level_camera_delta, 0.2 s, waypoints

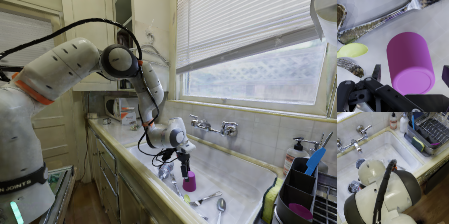R 114 500 678, 23 97 -6, 22 1 98, 84. Camera 566, 0 18 98, 100 0 0

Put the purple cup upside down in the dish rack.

R504505499500497500500
